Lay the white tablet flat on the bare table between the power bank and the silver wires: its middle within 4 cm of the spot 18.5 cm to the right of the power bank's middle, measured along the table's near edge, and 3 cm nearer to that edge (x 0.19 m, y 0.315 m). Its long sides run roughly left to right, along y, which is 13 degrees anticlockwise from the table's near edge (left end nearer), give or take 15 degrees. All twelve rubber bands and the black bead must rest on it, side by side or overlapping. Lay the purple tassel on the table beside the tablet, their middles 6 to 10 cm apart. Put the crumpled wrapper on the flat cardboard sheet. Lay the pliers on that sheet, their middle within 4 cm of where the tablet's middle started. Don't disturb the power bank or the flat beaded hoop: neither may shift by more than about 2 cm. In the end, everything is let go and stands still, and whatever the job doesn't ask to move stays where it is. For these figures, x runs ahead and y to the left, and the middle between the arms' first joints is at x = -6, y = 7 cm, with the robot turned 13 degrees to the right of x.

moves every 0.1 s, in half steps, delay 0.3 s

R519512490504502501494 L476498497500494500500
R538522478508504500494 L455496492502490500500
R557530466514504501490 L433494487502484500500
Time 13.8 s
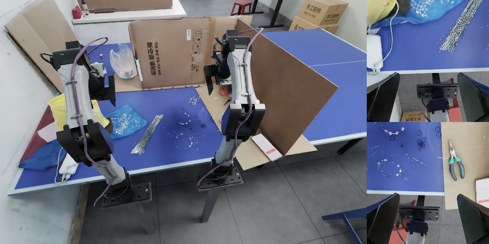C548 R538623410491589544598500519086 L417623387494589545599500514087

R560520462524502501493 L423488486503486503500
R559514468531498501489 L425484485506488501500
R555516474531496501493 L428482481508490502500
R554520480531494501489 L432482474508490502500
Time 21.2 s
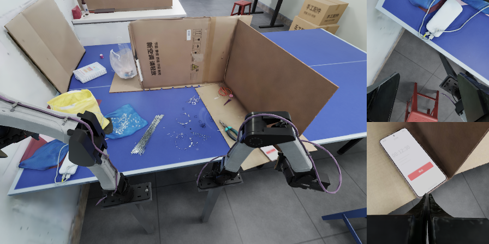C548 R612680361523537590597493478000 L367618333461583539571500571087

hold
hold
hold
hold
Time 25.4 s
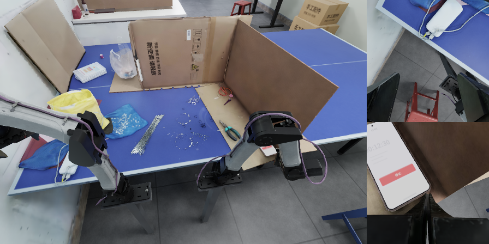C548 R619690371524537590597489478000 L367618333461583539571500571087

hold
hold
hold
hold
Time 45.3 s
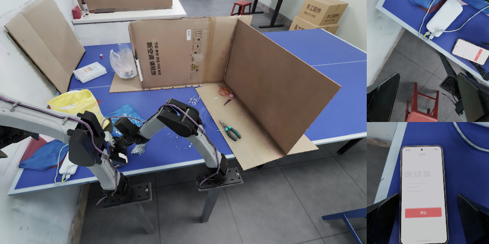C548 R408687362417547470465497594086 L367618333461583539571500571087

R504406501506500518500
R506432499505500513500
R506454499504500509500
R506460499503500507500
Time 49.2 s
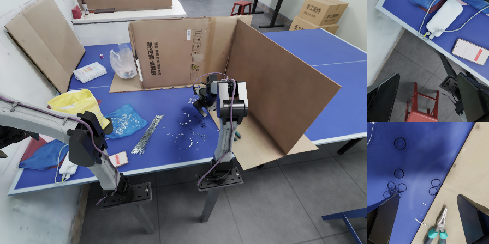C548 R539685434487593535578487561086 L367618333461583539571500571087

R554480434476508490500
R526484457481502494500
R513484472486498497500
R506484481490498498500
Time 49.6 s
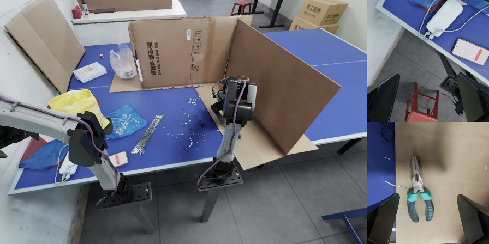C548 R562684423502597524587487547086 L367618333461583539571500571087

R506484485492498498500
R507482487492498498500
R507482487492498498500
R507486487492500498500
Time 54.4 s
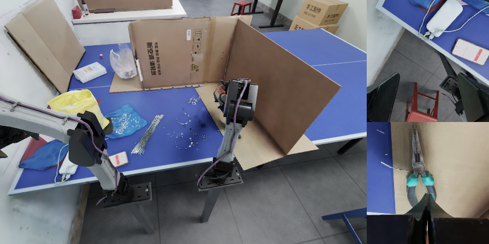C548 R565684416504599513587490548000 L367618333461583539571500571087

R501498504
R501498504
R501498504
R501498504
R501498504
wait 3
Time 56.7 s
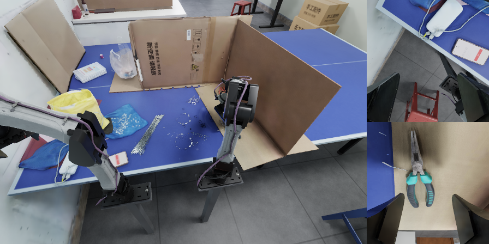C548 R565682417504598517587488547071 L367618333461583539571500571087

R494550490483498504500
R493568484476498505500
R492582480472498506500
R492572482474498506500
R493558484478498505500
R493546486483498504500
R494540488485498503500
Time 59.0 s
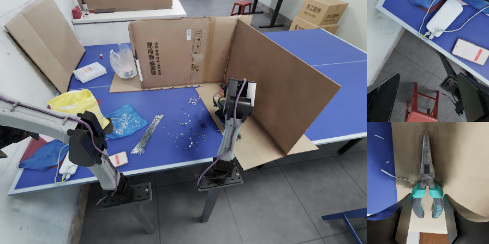C548 R564692415501600503588498548045 L367618333461583539571500571087

R498478502509498498490
R497490495
R497490495
R497490495
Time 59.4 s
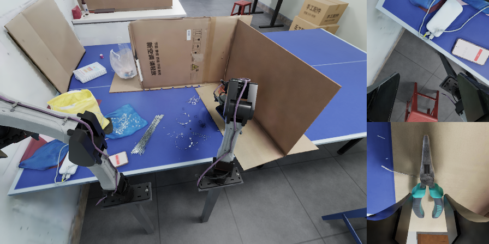C548 R564685417503599513587491548045 L367618333461583539571500571087

R497492495
R498492498
R500492500
R500496502
hold
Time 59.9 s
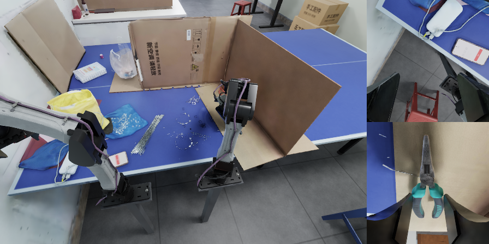C548 R564685417503599513587491548045 L367618333461583539571500571087

hold
hold
R520502484498498498490
R538502468497496495490
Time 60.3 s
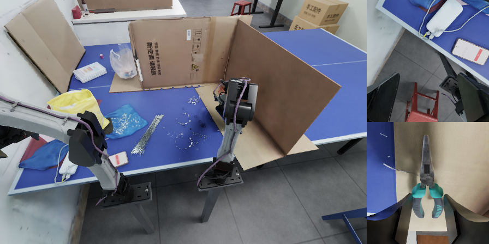C548 R564684417504599514587490548045 L367618333461583539571500571087

R556502451495494493490
R572500445496494491490
R577500444496492489490
R577500444496488489490
R578500444495488487490
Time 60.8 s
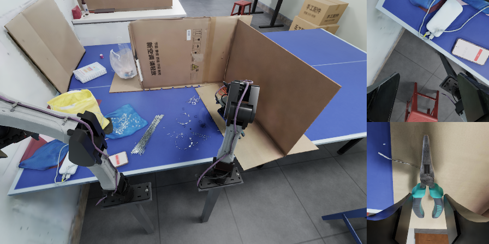C548 R568685412504599513586490549045 L367618333461583539571500571087

R580500445495486487490
R582500445495486485490
R583502443493486484490
R583500443493486484490
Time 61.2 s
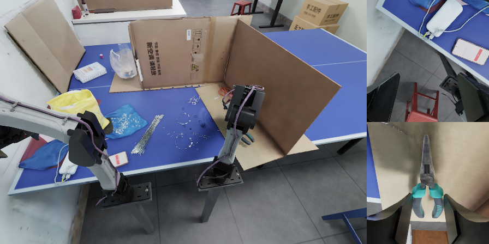C548 R578685402506599511585489552045 L367618333461583539571500571087

R583500443491486484490
R583500441491486484490
R583500441491486484490
R580520455493488486490
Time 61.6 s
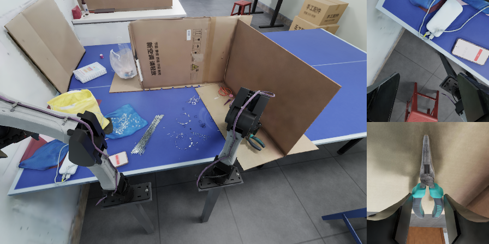C548 R589686393509599510582487555045 L367618333461583539571500571087

R579536469495490487490
R556540486494492490490
R539544492493494494490
R522538495493496496490
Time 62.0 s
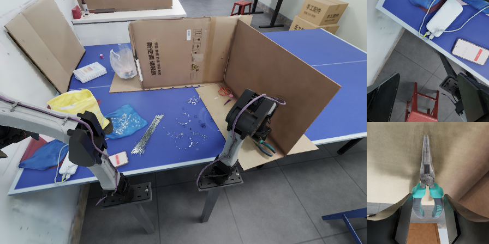C548 R599687385513599510579484559045 L367618333461583539571500571087

R518532492493498496490
R516526493493500496490
R514524491492500498490
R514522491492502498515
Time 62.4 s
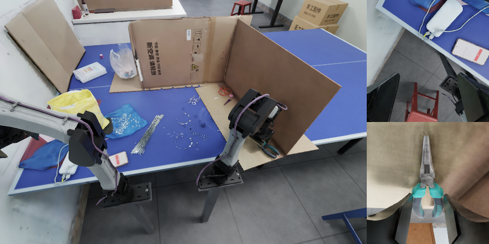C548 R603690384515598511577482561045 L367618333461583539571500571087

R515522489492502498515
R514522491492502498514
R509524488492502500500
R505520487492502500500
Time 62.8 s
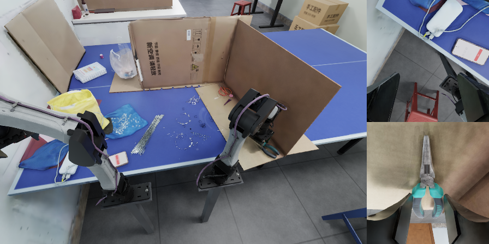C548 R604691385516598511577481561052 L367618333461583539571500571087

R504512491
R502506492
R499484496500500502507
R495464497500500502507
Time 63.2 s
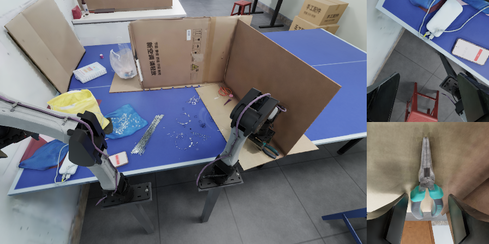C548 R605693384517598508577482562059 L367618333461583539571500571087

R484444498500500502511
R475424502502500500508
R468420505505500497512
R461428508505500497508
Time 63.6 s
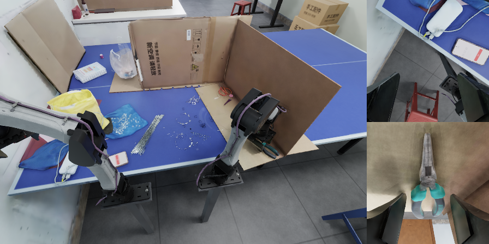C548 R605693383516598507577483561067 L367618333461583539571500571087

R458446505502502500505
R461458501
R467464501502504500506
R471464502502504498506
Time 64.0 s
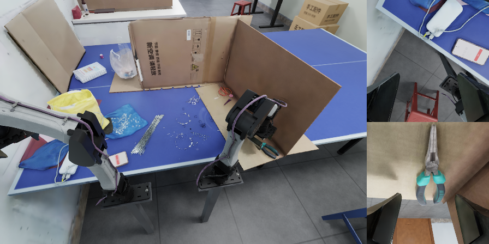C548 R602686383517598508576482562080 L367618333461583539571500571087

R473464502
R471468500
R472470498
R474472498
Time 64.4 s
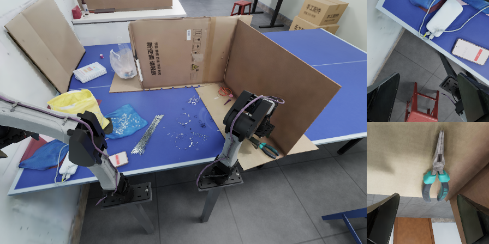C548 R598683383517598507576483563086 L367618333461583539571500571087

R478476497
R482478496
R484480496
R484480496
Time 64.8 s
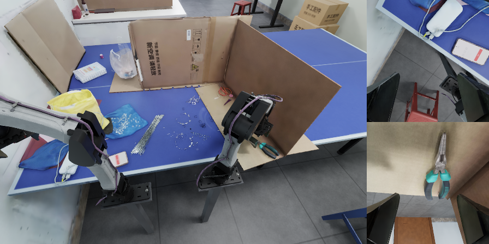C548 R596682384517598507576482562086 L367618333461583539571500571087

R486480497
R486480499
R488484499
R492490500
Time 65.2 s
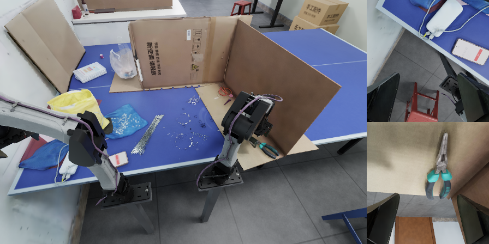C548 R595681383517598507577483562086 L367618333461583539571500571087

R498496500
hold
R503496503
R503496505
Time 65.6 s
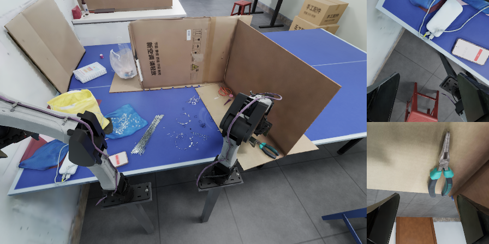C548 R593680383517598507577482561086 L367618333461583539571500571087

R503496505
R503496505
R503496505
R503496505
R503496505
R502498502
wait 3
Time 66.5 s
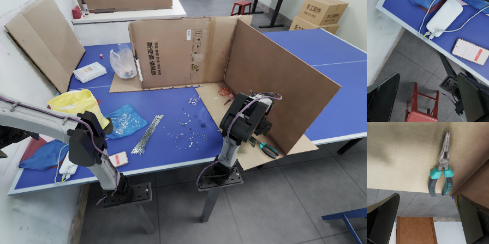C548 R594679383517598507577482561086 L367618333461583539571500571087

R502500502
R502498509502502500500
R502496517502506498500
R502494529504510499500
R501494539505516497500
R499498547502520498500
R498504553502526498500
R496506561502530498500
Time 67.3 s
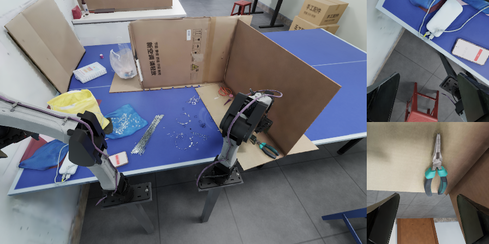C548 R594677386519598510578478559086 L367618333461583539571500571087

R493504568505536497500
R488504577507540495500
R481506582509542496500
R474508586511544496500
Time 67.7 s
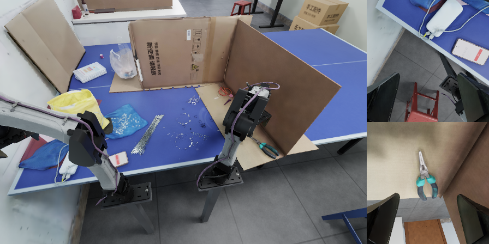C548 R593674397522597514583474550086 L367618333461583539571500571087

R468512593515548497500
R461514600517550498500
R452518604518552500500
R442522608520552501500
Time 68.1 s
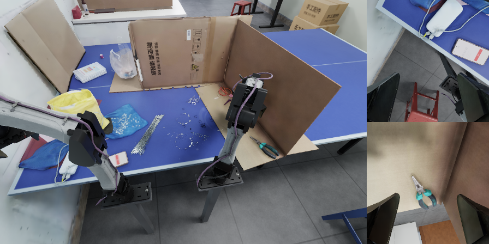C548 R589671413527595518589469533086 L367618333461583539571500571087

R433526606522554501500
R425530604524554503500
R417532604526554504500
R411536601527554506500
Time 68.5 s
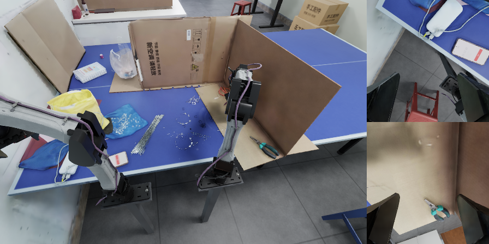C548 R580670432531592524593466510086 L367618333461583539571500571087

R405540599527552508500
R401542592529550509500
R400544588528550511500
R398546579528548513500
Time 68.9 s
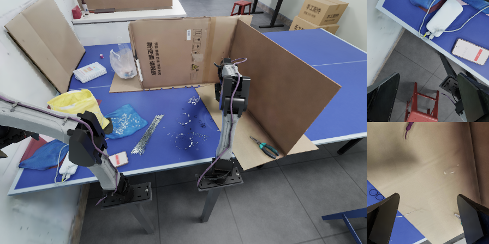C548 R564671450533589532594470485086 L367618333461583539571500571087

R398546577528546513500
R402548568526544512500
R406550561524540512500
R413550550522538513500
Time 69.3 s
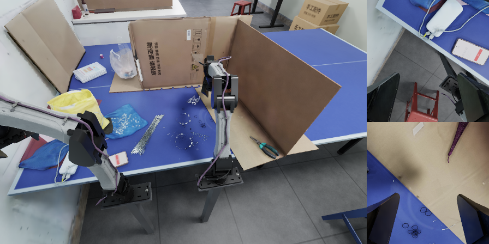C548 R545672464534585540591481463086 L367618333461583539571500571087

R421550541520534513500
R432548538516532510500
R441548532515528507500
R453548526511524505500
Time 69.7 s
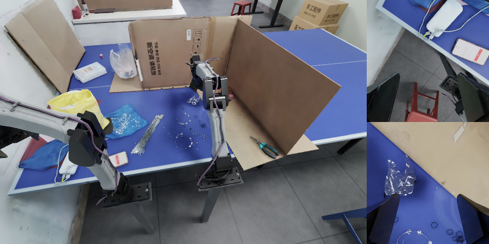C548 R527674473533582547585496448086 L367618333461583539571500571087

R469548518507520504500
R484544517504516501500
R499542512500512498500
R506542510499508496500
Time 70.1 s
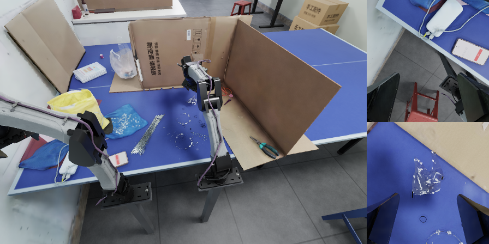C548 R516675477532580550579507439086 L367618333461583539571500571087

R507544504495506493500
R507546504495504493500
R507546504495504493500
R507546504495504493500
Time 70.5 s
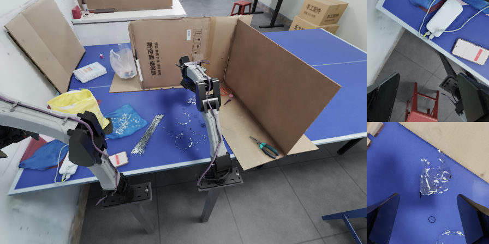C548 R514675479532580552576511436086 L367618333461583539571500571087

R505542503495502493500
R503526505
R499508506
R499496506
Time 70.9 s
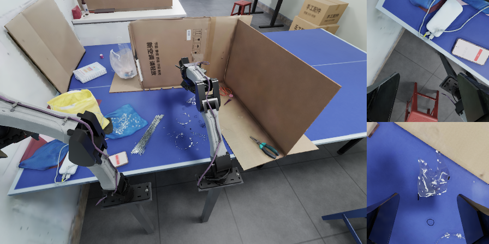C548 R515679478534580549576508435086 L367618333461583539571500571087

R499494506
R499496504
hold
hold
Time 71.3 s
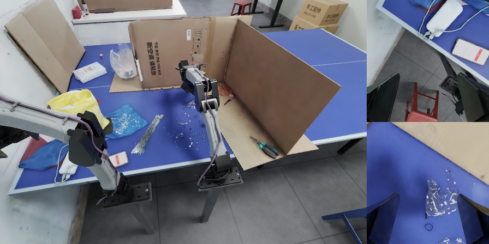C548 R515682479536580549575506435086 L367618333461583539571500571087

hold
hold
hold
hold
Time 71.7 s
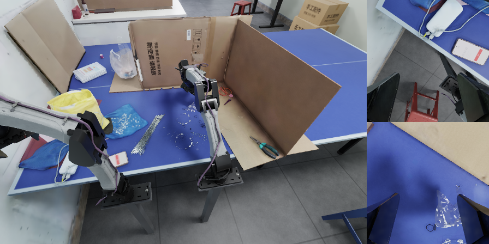C548 R515681479536579549575506435086 L367618333461583539571500571087

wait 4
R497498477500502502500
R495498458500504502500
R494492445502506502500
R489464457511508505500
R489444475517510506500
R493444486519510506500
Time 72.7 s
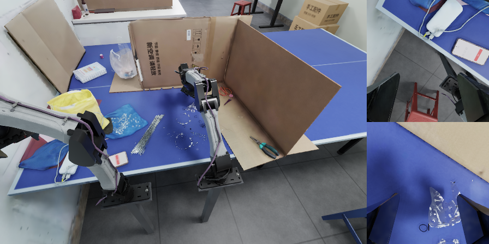C548 R516687474537582544575501434086 L367618333461583539571500571087

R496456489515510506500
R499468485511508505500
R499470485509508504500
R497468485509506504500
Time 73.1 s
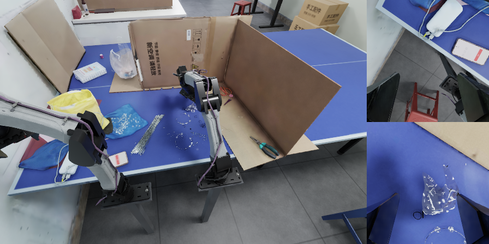C548 R514685468537581545574504433086 L367618333461583539571500571087

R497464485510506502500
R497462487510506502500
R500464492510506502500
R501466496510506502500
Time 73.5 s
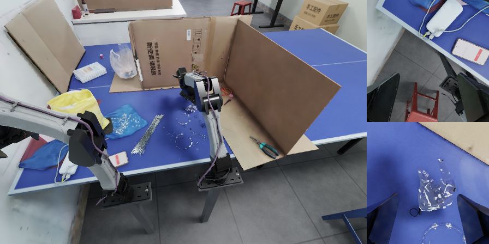C548 R514686465537581544573504431086 L367618333461583539571500571087

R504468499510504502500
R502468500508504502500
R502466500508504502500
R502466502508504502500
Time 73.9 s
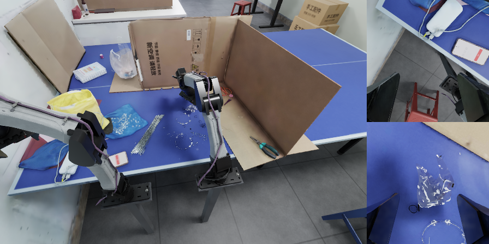C548 R513686463538581545572505431086 L367618333461583539571500571087

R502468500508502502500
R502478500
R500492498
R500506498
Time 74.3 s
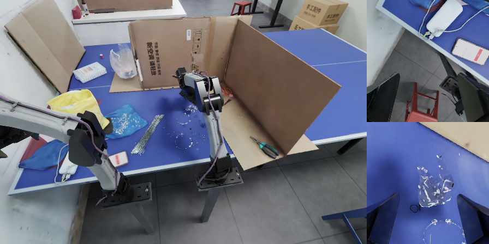C548 R513683464538580546571507430086 L367618333461583539571500571087

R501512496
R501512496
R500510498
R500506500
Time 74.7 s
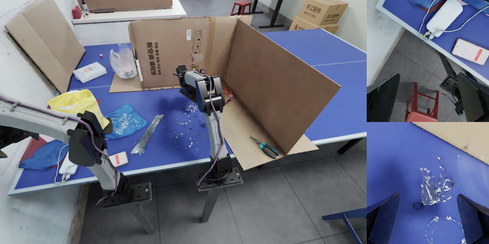C548 R514680464538579548571509430086 L367618333461583539571500571087

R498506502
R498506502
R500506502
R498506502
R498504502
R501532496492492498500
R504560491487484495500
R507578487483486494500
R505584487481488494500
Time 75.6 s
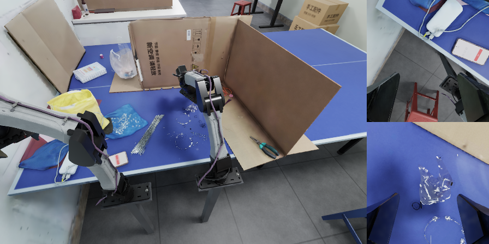C548 R514681463538579548571509430086 L367618333461583539571500571087

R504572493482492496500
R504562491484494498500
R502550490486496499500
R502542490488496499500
